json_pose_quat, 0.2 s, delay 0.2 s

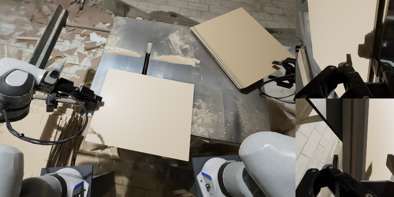R 466 -674 34, 68 49 -54, 50 23 84, 80. L 340 189 42, -20 -82 -53, 11 52 -85, 36. Camera 76 2 676, 38 -5 -92, -6 -100 3
{"right": {"position": [0.466, -0.674, 0.034], "rotation": [0.198, 0.439, 0.760, 0.436], "gripper": 0.080}, "left": {"position": [0.340, 0.189, 0.042], "rotation": [0.058, -0.098, -0.869, 0.481], "gripper": 0.036}}

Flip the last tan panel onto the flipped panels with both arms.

{"right": {"position": [0.467, -0.675, 0.035], "rotation": [0.199, 0.440, 0.760, 0.435]}, "left": {"position": [0.347, 0.224, 0.057], "rotation": [0.059, -0.100, -0.872, 0.476], "gripper": 0.037}}
